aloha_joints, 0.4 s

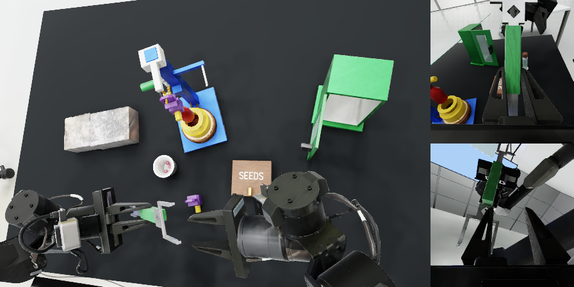R joints 38 74 -53 -2 46 112, 240 -56 255, -4 97 -24, -89 -15 -43, 39. L joints -39 81 -27 -58 -40 34, 260 44 230, 20 -98 -5, -97 -18 -18, 18. Camera 302 -190 703, 17 24 -96, 5 -97 -23
[-0.687, 1.412, -0.470, -1.014, -0.695, 0.590, 0.19, 0.664, 1.297, -0.919, -0.035, 0.796, 1.956, 0.41]

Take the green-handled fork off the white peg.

[-0.833, 1.466, -0.469, -1.047, -0.542, 0.827, 0.00, 0.659, 1.310, -0.943, 0.001, 0.791, 1.975, 0.43]
